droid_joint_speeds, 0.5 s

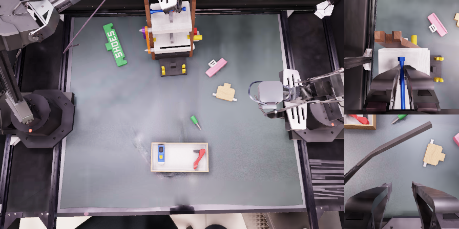R joints 9 -36 46 -4 62 10, -17 -237 185, 0 34 -94, 100 0 0, 29. L joints 38 28 -25 -12 68 33, 313 0 185, 1 -37 -93, -100 -7 2, 3. Camera -160 30 802, 21 0 -98, -2 -100 0

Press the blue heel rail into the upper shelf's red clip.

[0.00, 0.00, 0.00, 0.00, 0.00, 0.00, 0.46, 0.02, 0.04, -0.04, -0.02, 0.01, 0.03, 1.00]
